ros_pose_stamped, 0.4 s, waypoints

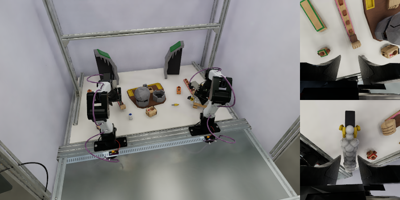R 190 -359 82, 17 22 -96, 84 -54 2, 55. L 263 249 98, 45 -19 -87, -13 -98 15, 59. Camera -687 178 999, 72 -13 -69, -18 -98 0
right_pose: {position: {x: 0.1899, y: -0.3590, z: 0.0823}, orientation: {x: -0.868, y: -0.477, z: -0.127, w: 0.057}}
right_gripper: {position: 0.0546}
left_pose: {position: {x: 0.2629, y: 0.2494, z: 0.0978}, orientation: {x: 0.966, y: -0.044, z: 0.237, w: 0.090}}
left_gripper: {position: 0.0591}

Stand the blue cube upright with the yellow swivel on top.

right_pose: {position: {x: 0.1897, y: -0.3588, z: 0.0823}, orientation: {x: -0.868, y: -0.477, z: -0.127, w: 0.057}}
right_gripper: {position: 0.0555}
left_pose: {position: {x: 0.2037, y: 0.3155, z: 0.0799}, orientation: {x: 0.973, y: -0.221, z: 0.056, w: -0.032}}
left_gripper: {position: 0.0594}
